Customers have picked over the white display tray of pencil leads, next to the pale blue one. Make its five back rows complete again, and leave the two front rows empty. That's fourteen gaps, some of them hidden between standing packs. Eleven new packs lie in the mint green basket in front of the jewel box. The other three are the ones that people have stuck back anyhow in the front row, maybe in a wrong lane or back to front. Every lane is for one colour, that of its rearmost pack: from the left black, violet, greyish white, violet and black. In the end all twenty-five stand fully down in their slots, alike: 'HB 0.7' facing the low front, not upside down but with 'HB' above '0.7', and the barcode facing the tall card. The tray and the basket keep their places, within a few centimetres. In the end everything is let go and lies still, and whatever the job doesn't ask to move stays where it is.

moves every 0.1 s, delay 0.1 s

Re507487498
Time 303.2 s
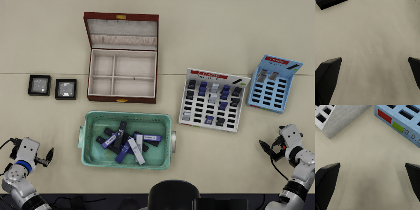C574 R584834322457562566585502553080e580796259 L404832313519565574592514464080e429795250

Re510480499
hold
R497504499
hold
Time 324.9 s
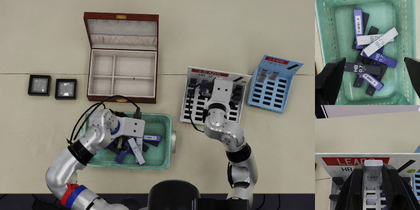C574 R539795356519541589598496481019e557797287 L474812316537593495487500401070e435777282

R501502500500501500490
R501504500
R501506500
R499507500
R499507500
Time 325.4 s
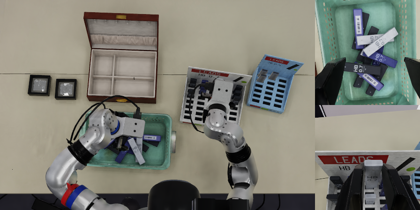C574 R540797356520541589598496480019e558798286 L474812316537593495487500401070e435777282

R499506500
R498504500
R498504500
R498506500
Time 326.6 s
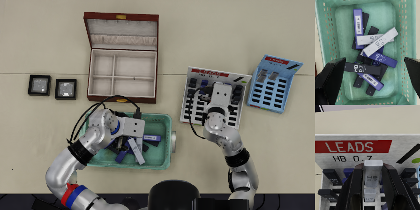C574 R540804356520541589598496480019e558802283 L474812316537593495487500401070e435777282

R498508500
R498508500
R498507500
R498508500
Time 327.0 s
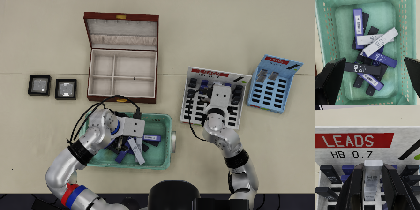C574 R540807356520541589598496480019e558803282 L474812316537593495487500401070e435777282

R498507500
R498507500
R498508500
R498507500
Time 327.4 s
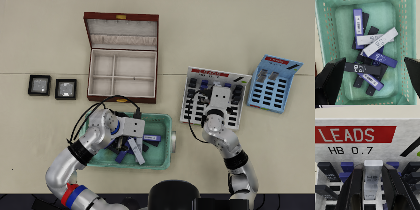C574 R540810356520541589598496480019e558804281 L474812316537593495487500401070e435777282

R498506500
R498506500
R498507500
R498506500
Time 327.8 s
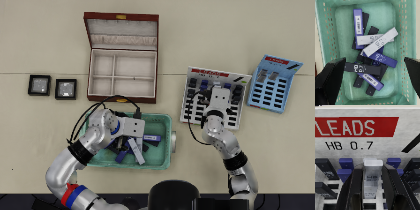C574 R540812356520541589598496480019e558805280 L474812316537593495487500401070e435777282

R498506500
R498506500
R498508501
R499511501
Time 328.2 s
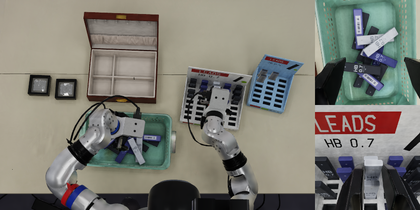C574 R540814356520541589598496480019e558805279 L474812316537593495487500401070e435777282

R499508501499501500490
R499504500
R499502500
hold
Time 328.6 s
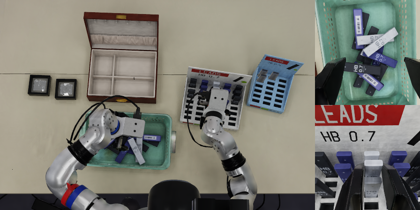C574 R540816356520541589598496479019e558806279 L474812316537593495487500401070e435777282

hold
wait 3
R499501500500500500514
R499501500500500500509
R499501499500500500505
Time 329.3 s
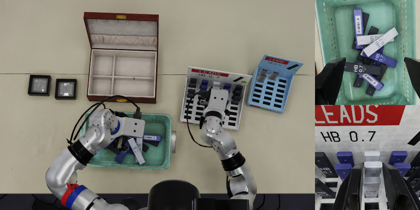C574 R540816356520542589598496479029e558806279 L474812316537593495487500401070e435777282

hold
hold
hold
hold
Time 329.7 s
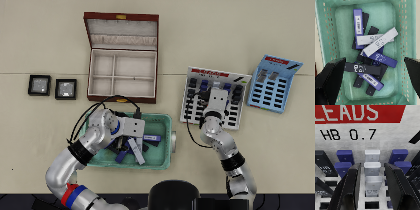C574 R540816356521542589598496479028e557806279 L474812316537593495487500401070e435777282

hold
hold
R499486494
R498473488501500500500
R495474467509499499500
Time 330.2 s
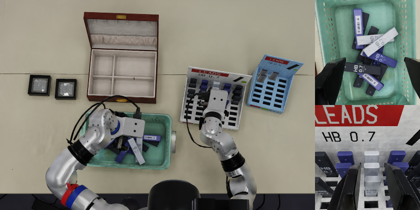C574 R539813354521541589598495479028e558807276 L474812316537593495487500401070e435777282

R494481450516499498500
R492501447508498499500
R490513455497498501500
R492523468489499501500
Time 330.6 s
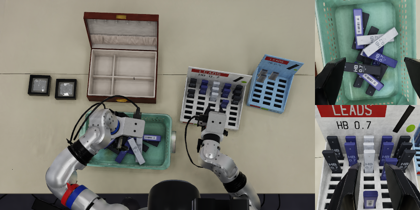C574 R538812337522534592598496478028e561812267 L474812316537593495487500401070e435777282

R493528474485498502500
R495518485490498501500
R497510492495499501500
R499503498
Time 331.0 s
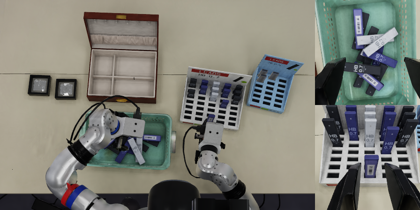C574 R536818331520544587598495480028e560814263 L474812316537593495487500401070e435777282

R499503498
R499503498
R499503499
R499503499
R499502499
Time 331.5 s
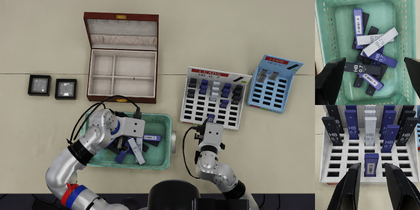C574 R536819331520545587598495480028e560814263 L474812316537593495487500401070e435777282

hold
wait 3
R501504507
R502508515
R503509518
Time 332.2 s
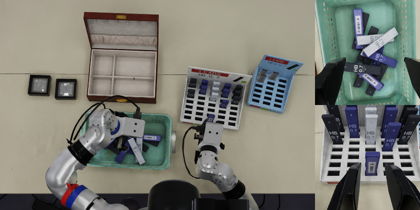C574 R536821333519546587598496481028e560814263 L474812316537593495487500401070e435777282

R504507517
R502503511
R502500506
R501498503502500499481
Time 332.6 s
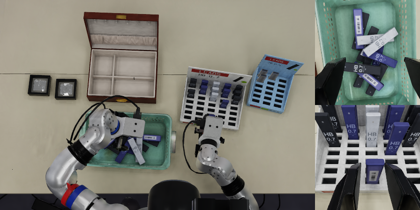C574 R536823336519547586598495480028e560813265 L474812316537593495487500401070e435777282

R501497502502500499481
R502498502502500499490
R502498501501500499490
R502498501501501499490
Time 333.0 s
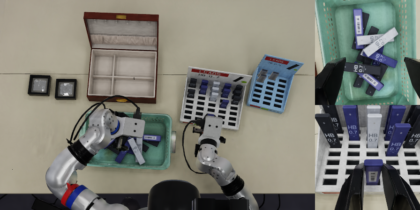C574 R536823337519546587598496481019e560813265 L474812316537593495487500401070e435777282

R502498501
R502498501
hold
hold
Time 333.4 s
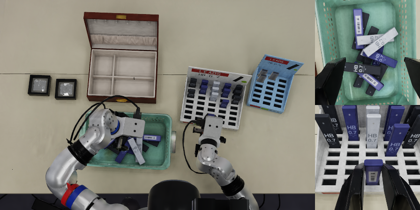C574 R536823337519545587598495481019e560813265 L474812316537593495487500401070e435777282

R500494501 L503496501501501498468
R500490500 L505492502501503495468
R499486500 L508487504502505492482
R499483499 L510484504502507491500
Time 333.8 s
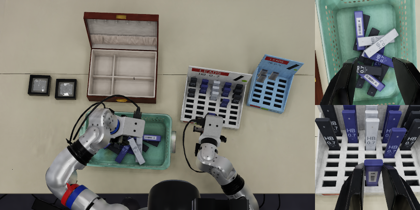C574 R537820337521544587598494480019e560813266 L475811317540592495485502401039e435776282

R498482499 L512482504503508489500e500489501
R498481498 L513480505503509488500e500487502
R494480496502494502490 L514480504502510486500
R491479493505490502490 L516482504502511485500
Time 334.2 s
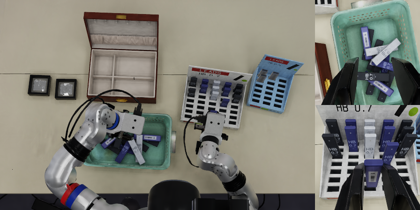C574 R537813337520543588598494481019e561811268 L479804319551586494475508403039e436774283

R485480488512481502490 L517481505503512484500
R479483484517475503490 L517479507504512484500
R476480482522470503490 L517481507504512484500e507496508
R471476482525467504490 L516483507504512483500e508496508
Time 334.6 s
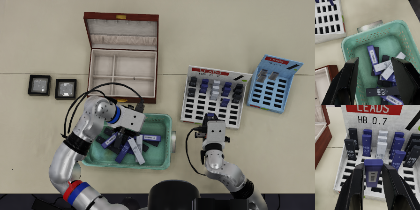C574 R531808332495528596600497506019e567809261 L485798322565575488464517408039e438775286

R471474481527466503490 L515489506503511484500
R471473480527466504490 L515492506502510484500
R473475479527466503490 L514492505503510486500
R474478478526467503490 L512493505503509487500
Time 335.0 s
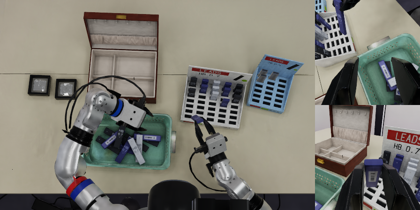C574 R522799324456497590590493544019e573807251 L490795324575563481456527414039e442775289

R476480477525467503490 L512495504503508488500
R477482477524468503490 L513497502503508489500
R481484479521471503490 L515501500502506491500
R484488481518475502490 L515502499501504494500
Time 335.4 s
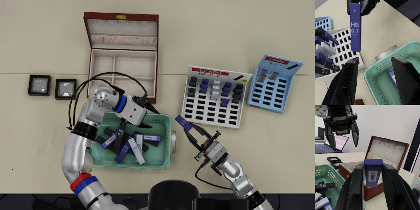C574 R514792316426472561567476571019e572807253 L494795325581554476453535419039e445777292

R488492485514481502490 L515503498500502496500
R491494488511485502490 L512505497
R496497493505491502490 L508503497e500495500
R500499497501496502490 L505502497e500494500
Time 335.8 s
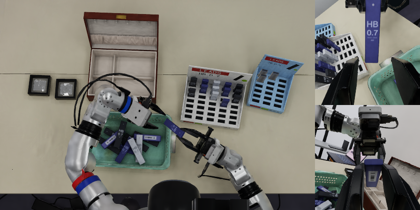C574 R510790312415464539551463578019e570808257 L498797325582552476453536420039e446778293

R502499499498499502490 L503500498
R502499500 L502499498
R502499500 L502497499
R502499500 L502497500
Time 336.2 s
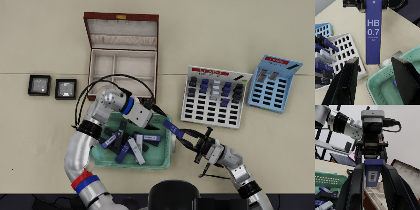C574 R510790312415464538551464578019e570808258 L498797324582552475453536420039e446777293

L501498500
hold
hold
hold
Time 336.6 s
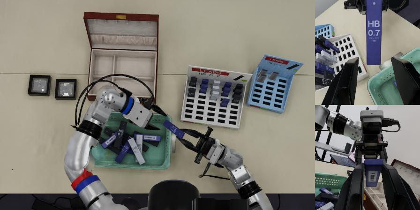C574 R510790311415463539551465579019e570808258 L499797324582551475453536420039e446777293

L506503498
L513506496501499499500
L515509495500498500500
L512511495500498501500
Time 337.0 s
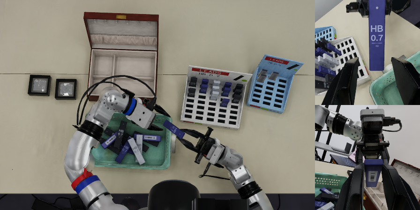C574 R510790311415463539551465579019e570808258 L502798323583550476454538420039e446777293

L506508498
L501505499
L499503500500499501470
L499503500499499501470
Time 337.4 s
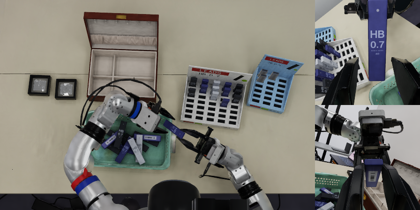C574 R510790311415463539551465579019e570808258 L504799322583550477455538419026e446777292

L498503501499499501483
L498503501499499501490
L498503501500499501490
L499502501500499501490
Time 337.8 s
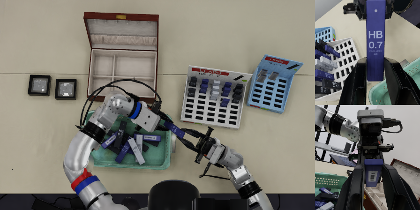C574 R510790312416464539551466579019e570808258 L504799322583550477455538419019e446777292

L499502501
hold
hold
R499499500501500501520
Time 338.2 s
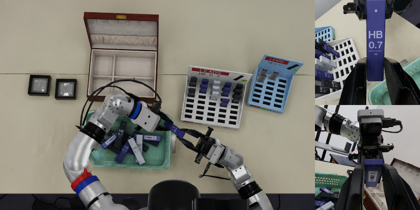C574 R510790312415464539551466579019e570808258 L504799322583550477455537419019e446777292

R500499500501500501520
R499500500500500500513
R499502501 L502497498
R499502501 L502497498
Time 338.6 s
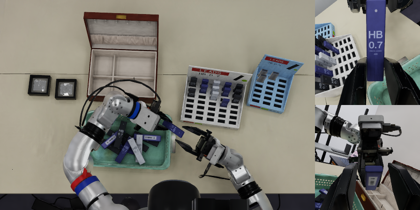C574 R510790311416463539551465579037e570808258 L503800323583552478456537418019e445778292

L502498498
L501498499
hold
hold
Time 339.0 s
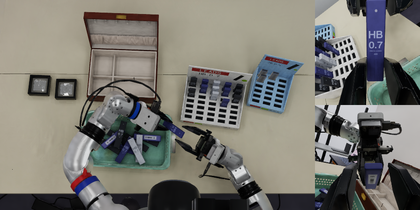C574 R510790312416463539551466579037e570808257 L504800322583551478455537418019e445778292

R511501497500501501500
R522503495499502501500
R520481503495511507500 L494496506503496497490
R513458514491520512500 L488492512505492495490
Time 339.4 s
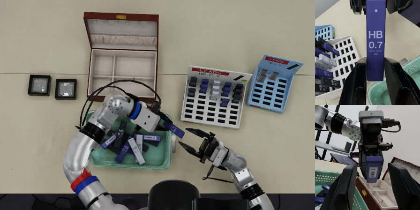C574 R515790311418463544555468577037e572807255 L503799323583551479456538418019e444778291

R505450520484522517500 L490488518511483490490
R504456523479521519500 L496487521516477486490
R504470526474515521500 L500487522520473484490
R504482526472510523500 L503485524522471483490
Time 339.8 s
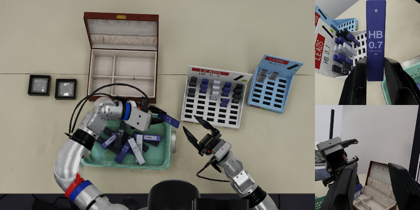C574 R516772319441459570577498564037e573806258 L500796330592538510486555418019e438778286

R503492526470509523500 L502483525523470483490
R500495524469510521500 L501483526523469483490
R495498521467511516500 L499483526523468483490
R492502519465512513500 L498483526523467484490
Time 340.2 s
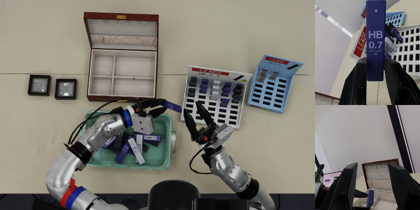C574 R516767329461473588579540547037e567806269 L500792338585510552530572437019e435782281

R489507516465513509500 L497483524523468484490
R487512514465512506500 L496484524523468484490
R488515515468511503500 L494486522520471486490
R489515515471510502500 L493489519518473489490
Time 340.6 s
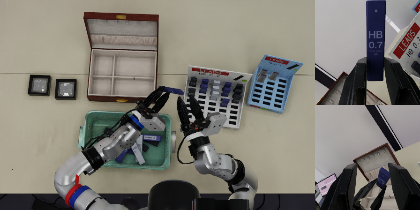C574 R512766334476505597578561516037e556801284 L502786346559477578564572473019e440790283

R491514520480508501500 L492493516514477492490
R492512525488505501500 L494495512512482494490
R496509519494503500500 L495498506507489498490
R498504509 L497499502504495501490
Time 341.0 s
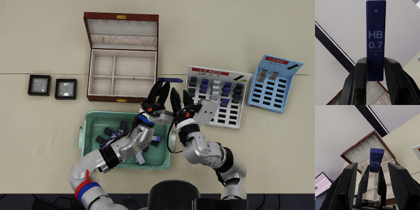C574 R509770341482522596577563500037e549797290 L500785351537462585574567498019e447795286

R499500503 L500498499503499501490
R499499502 L501499498
R499499502 L502498498
R499499501 L503498497
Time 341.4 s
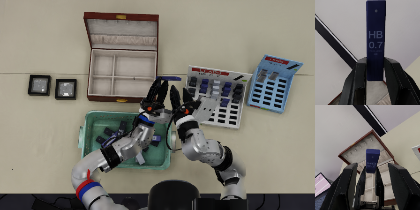C574 R509770342483523596578563499037e549797290 L499784351536461585574567500019e448796286

L502500498
hold
hold
hold
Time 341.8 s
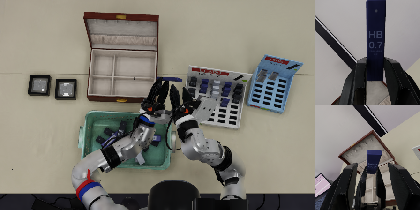C574 R509770342483522596577563499037e548797290 L500784351536460584573568500019e448796286

hold
R498502509499501501500
R498504517498502501500
R498506521498503501500
R499506519498503501500
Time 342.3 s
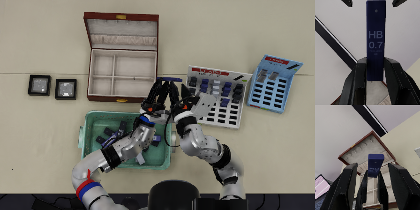C574 R508771346484524596577564497037e547796291 L500784351536460584574568500019e448796286

R499504512
R500502505
R500500501500500500471
R500499500500500500471
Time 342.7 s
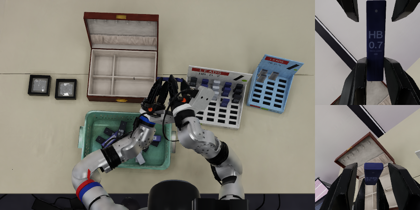C574 R508772349486525596576565495025e546796291 L500784351536460584574568500019e448796286

R500499500500500500485
R500499500500500500490
R500500500500500500490
R500500500500500500490
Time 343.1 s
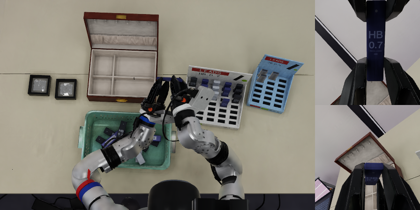C574 R508772350486525596576565495019e546796291 L500784351536460584574568500019e448796286

L500500500499500501540
L500500500499500501540
R500500499 L500500500500500500540
L498500501500499500520
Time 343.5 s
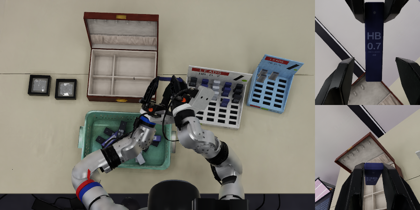C574 R508772350486525596576565495019e546796291 L500784350537461584573568500062e448796286

L498500501500499500507
hold
hold
hold
